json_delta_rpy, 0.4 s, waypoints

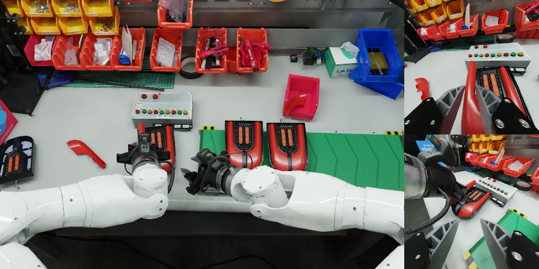R 465 45 107, 56 63 -53, 75 -67 0, 40. L 559 191 80, 81 22 -54, 13 -97 -19, 19. Camera -9 -12 965, 56 2 -83, -2 -100 -4

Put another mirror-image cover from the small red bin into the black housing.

{"right": {"position": {"x": 0.0, "y": -0.1, "z": -0.2}, "grip": 0.50}, "left": {"position": {"x": -0.6, "y": 0.0, "z": -7.1}, "rotation": {"roll": 0.5, "pitch": 0.0, "yaw": 0.5}, "grip": 0.07}}
